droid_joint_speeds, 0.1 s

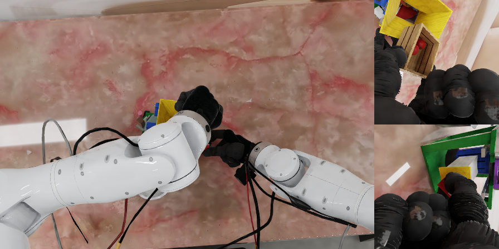R joints -42 -36 -3 -90 56 0 -8, 430 -96 71, 17 98 -4, -61 14 78, 6, tips 21 -136 192, 12 -157 192, 8 -122 129, 21 -120 123, 32 -118 111. L joints 26 -74 -20 -110 61 3 -74, 428 -66 300, 7 12 -99, 86 -51 0, 42, tips -14 116 191, -13 173 194, -1 122 126, 9 123 120, 18 125 100. Camera 79 -20 1214, 34 -3 -94, -9 -100 0

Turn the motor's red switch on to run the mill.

[0.21, -0.17, 0.09, 0.40, 0.70, 0.70, 0.82, 1.00, 0.000, 0.000, 0.000, 0.000, 0.000, 0.000, 0.000, 0.000, 0.000, 0.000, 0.000, 0.000, 0.000, 0.000, 0.000, 0.00, 0.00, 0.00, 0.00, 0.00, 0.00, 0.00, 0.70, 0.000, 0.000, 0.000, 0.000, 0.000, 0.000, 0.000, 0.000, 0.000, 0.000, 0.000, 0.000, 0.000, 0.000, 0.000]
